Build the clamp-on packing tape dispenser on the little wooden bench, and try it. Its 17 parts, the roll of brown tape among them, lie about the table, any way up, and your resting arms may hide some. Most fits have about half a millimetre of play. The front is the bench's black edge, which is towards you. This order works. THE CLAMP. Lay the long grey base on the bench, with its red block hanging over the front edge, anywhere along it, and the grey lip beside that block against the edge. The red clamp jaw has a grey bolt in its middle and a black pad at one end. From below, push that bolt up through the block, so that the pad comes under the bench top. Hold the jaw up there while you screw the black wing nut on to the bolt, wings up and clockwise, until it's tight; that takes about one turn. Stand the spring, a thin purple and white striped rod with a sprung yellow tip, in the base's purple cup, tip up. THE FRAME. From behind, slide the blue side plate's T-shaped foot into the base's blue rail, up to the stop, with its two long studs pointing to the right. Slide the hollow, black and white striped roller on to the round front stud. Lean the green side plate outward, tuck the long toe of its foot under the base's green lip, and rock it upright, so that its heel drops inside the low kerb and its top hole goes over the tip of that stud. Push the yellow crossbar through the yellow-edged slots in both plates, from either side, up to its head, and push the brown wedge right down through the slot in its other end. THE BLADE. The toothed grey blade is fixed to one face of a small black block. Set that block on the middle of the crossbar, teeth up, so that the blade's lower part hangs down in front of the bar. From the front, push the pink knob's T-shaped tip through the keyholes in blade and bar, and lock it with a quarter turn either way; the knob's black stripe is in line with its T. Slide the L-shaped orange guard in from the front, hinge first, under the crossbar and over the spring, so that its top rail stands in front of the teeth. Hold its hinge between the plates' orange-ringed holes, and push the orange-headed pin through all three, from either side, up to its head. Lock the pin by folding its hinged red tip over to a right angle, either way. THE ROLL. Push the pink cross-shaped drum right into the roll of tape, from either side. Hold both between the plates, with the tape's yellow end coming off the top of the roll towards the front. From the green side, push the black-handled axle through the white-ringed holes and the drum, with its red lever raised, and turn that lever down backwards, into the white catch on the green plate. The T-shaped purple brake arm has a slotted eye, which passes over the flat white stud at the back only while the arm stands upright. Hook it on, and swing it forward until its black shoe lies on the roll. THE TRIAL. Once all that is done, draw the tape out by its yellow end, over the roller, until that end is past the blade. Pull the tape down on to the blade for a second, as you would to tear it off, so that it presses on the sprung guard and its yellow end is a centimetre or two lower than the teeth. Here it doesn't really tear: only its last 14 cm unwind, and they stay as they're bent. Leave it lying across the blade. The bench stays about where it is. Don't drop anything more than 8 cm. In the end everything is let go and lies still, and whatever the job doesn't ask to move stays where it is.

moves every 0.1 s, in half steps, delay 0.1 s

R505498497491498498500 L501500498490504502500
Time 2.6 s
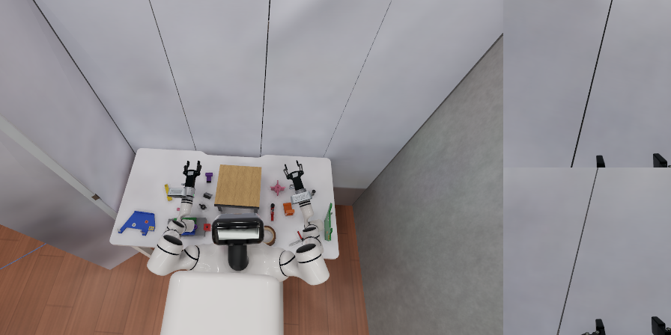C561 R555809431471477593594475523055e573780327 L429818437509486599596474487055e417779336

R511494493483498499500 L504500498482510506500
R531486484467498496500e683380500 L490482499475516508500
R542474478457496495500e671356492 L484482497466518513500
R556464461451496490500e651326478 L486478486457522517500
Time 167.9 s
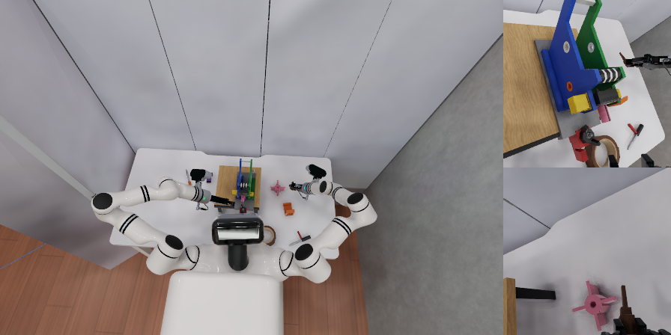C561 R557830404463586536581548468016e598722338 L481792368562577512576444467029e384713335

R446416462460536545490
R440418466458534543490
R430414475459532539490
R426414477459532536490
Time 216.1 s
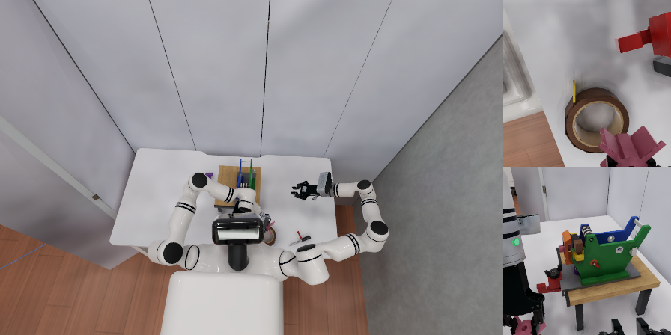C561 R553800388422557524528498596020e611735318 L523837352526596499519496598033e455729362

L505552478492474504490
L506542490496486502490
L504536493
L504520498
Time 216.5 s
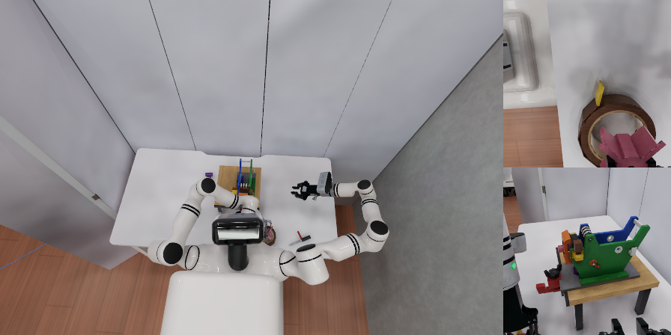C561 R553799388422557524528498596020e611735318 L523846350525597499509499600033e460733361

L503506500
hold
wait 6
L501506498
L500512497500500497490
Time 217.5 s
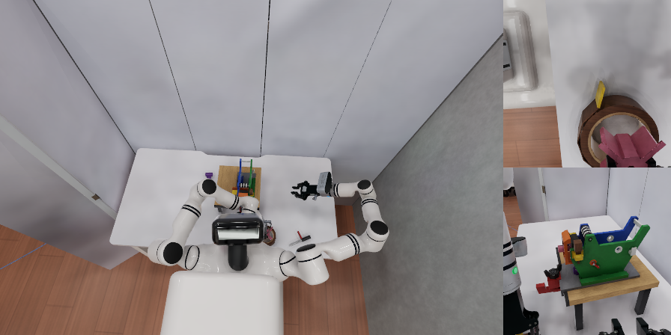C561 R553800388422557524528498596020e611735318 L524847350525597499508499600033e460735360

L498510499
L497506497
L500504497
L498506499
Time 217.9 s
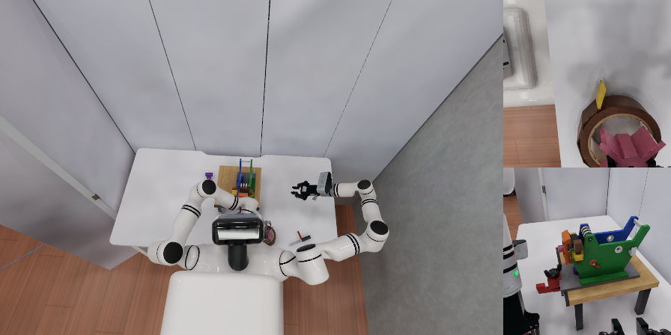C561 R553800388422557524528498596020e611735318 L523848349526596498508499600033e460736360

L497506500
L499510502
L500512500
L498514499
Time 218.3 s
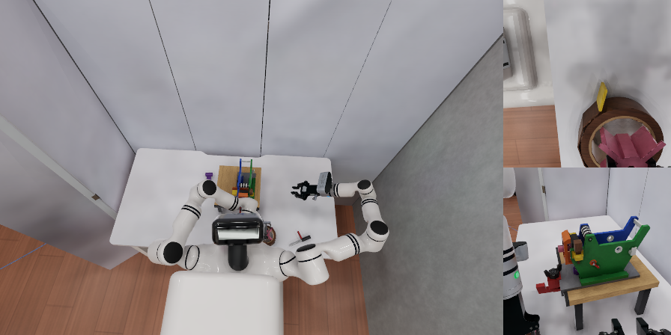C561 R553800388422557524528498596020e611735318 L523850350526596499508499600033e460738360

L498514499
L500516500
L500516500
L498516499
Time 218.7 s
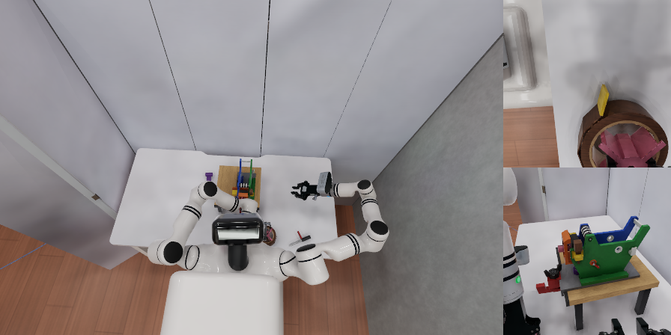C561 R553800388422557524528498596020e611735318 L523853350526596499508499600033e461740360

L498516499
L498512499
L498512499
L499514502
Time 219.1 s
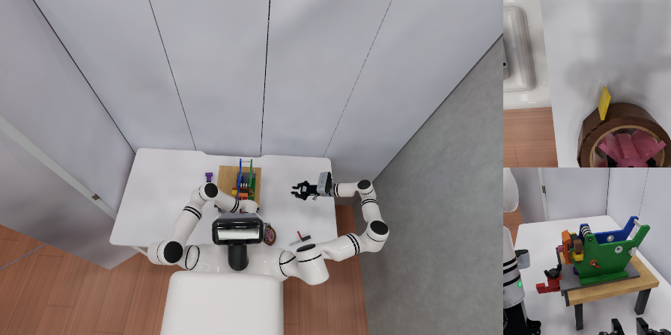C561 R553800388422557524528498596020e611735318 L523855349526596498508499600033e461742359

L499516502
L498516499
L498512499
L498506499
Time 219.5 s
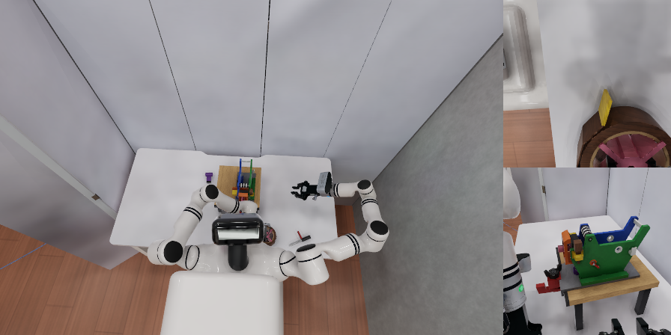C561 R553800388422557524528498596020e611735318 L523858349526596498508499600033e461744358

hold
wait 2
R500500500500500500509 L497502500499500502515
R500500500500500500509 L499502502499500502515
R500500500500500500505 L499500502500498500512
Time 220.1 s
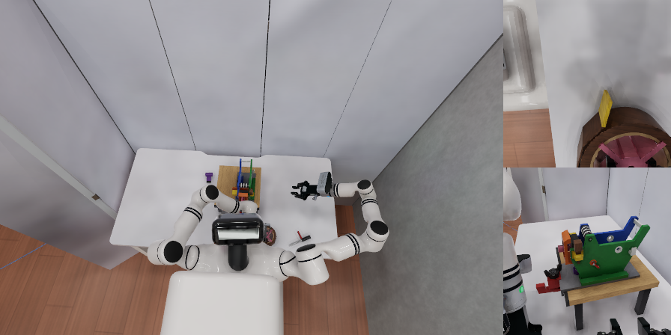C561 R553800388422557524528498596028e611735318 L523858350526597498508500600044e461744358

L500500497
hold
hold
hold
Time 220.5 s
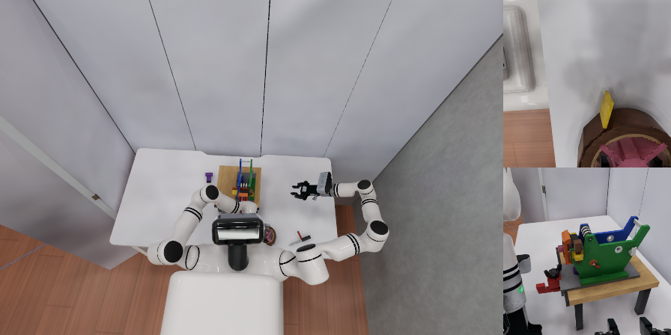C561 R553800388422557524528498596028e611734318 L523859349526597498508500600046e461744358

R490512494494500492500
R479524488490498484500
R462532476486494473500 L495478503
R453542466481494466500 L489458504
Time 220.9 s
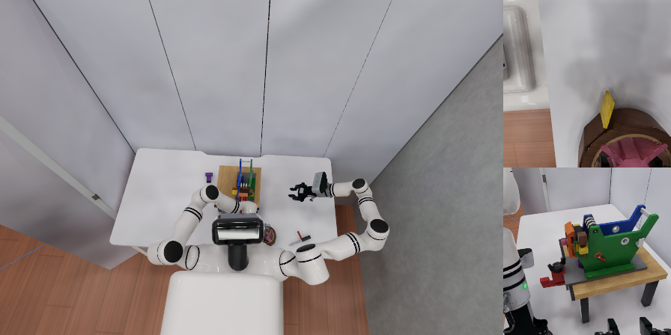C561 R549806384428568518528504596028e610730321 L523857349526596498508500600046e460742359

R444544455485488459500 L481430507503504500500
R442548451486484452500 L474412509503506500500
R440540453490480450500 L459396523512522489500
R442536457497476451500 L443390533520536483500
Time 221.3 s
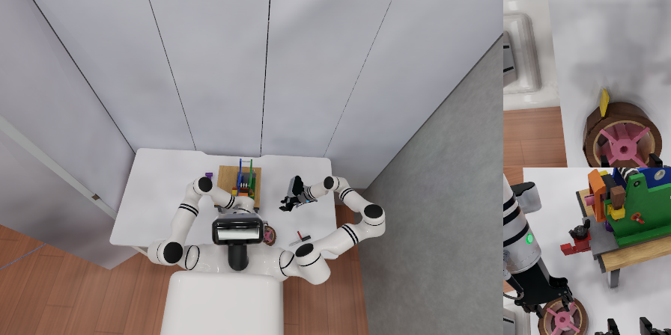C561 R539817372455589501525511596028e601719332 L518840349529596498517497599046e451729362

R444540458503472453500 L435392547526544475500
R447544458504472454500 L435396553530546470500
R453552463506474458500 L431402557533544470500e353424470
R460558467508474462500 L433404558537542468500
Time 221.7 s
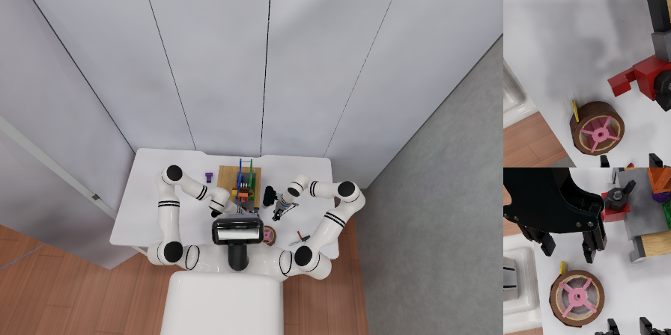C561 R531828364488599498516504599028e582715349 L505819357548588503549471582046e426712361

R472564474504482477500 L431406560543538468500
R480566483501488490500 L432404556548538467500
R494556492 L439412548547536472500
R494542492 L444420539545532475500
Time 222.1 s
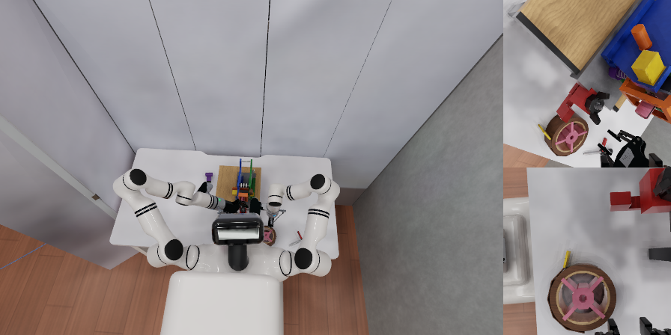C561 R528841361500600500508500600028e566720357 L491799367570570512559433544046e403700348

R497522495 L453434531541528479500
R498508496 L454450524534522484500
L464464514526516488500
L472476508519512493500
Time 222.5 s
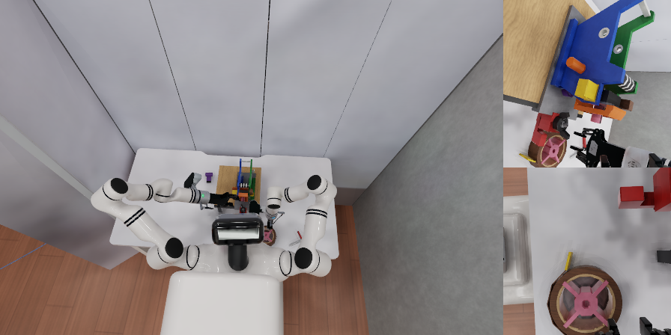C561 R527843361500600500508500600028e565723358 L484789371579559514557420519046e395697339

L486490504510506498500
L495498503
hold
hold
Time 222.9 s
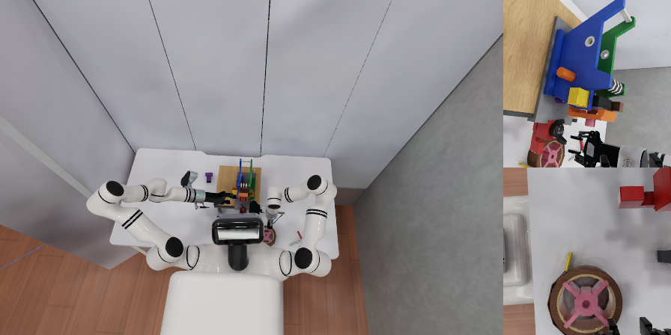C561 R527843361500600500508500600028e564724358 L483788371580558515556418514046e393697337

hold
R494518500
R490536502
R486552498
R484560497500498500500
R488552495
